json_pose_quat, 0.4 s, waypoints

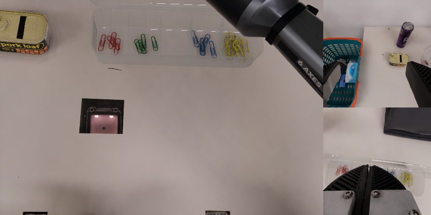R 382 -61 189, 49 -1 -87, 12 -99 7, 0. L 213 290 338, 80 0 -60, 1 -100 2, 94. Camera 7 -11 699, 34 -7 -94, -1 -100 7
{"right": {"position": [0.382, -0.061, 0.189], "rotation": [0.020, 0.965, 0.068, 0.252], "gripper": 0.000}, "left": {"position": [0.213, 0.290, 0.338], "rotation": [0.007, 0.894, 0.011, 0.447], "gripper": 0.094}}

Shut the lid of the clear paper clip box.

{"right": {"position": [0.432, -0.061, 0.171], "rotation": [0.020, 0.966, 0.065, 0.248]}, "left": {"position": [0.213, 0.289, 0.339], "rotation": [0.008, 0.894, 0.011, 0.447]}}
